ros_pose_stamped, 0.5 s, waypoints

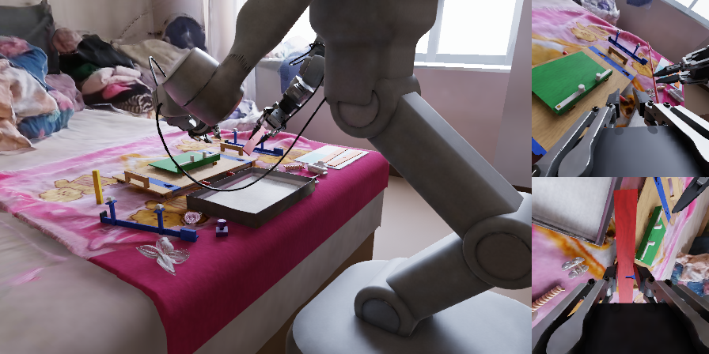R 418 -76 119, 60 31 -74, 64 37 67, 29. L 461 58 141, 31 -76 -57, -73 -57 37, 22. Camera -461 948 466, 59 -73 -33, -78 -63 0
right_pose: {position: {x: 0.4176, y: -0.0757, z: 0.1187}, orientation: {x: 0.470, y: 0.805, z: 0.303, w: 0.195}}
right_gripper: {position: 0.0293}
left_pose: {position: {x: 0.4614, y: 0.0577, z: 0.1409}, orientation: {x: 0.828, y: -0.311, z: 0.317, w: 0.342}}
left_gripper: {position: 0.0223}

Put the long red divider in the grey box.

right_pose: {position: {x: 0.4307, y: -0.0208, z: 0.1135}, orientation: {x: 0.416, y: 0.803, z: 0.356, w: 0.236}}
right_gripper: {position: 0.0154}
left_pose: {position: {x: 0.4858, y: 0.0252, z: 0.1337}, orientation: {x: 0.823, y: -0.327, z: 0.257, w: 0.386}}
left_gripper: {position: 0.0221}
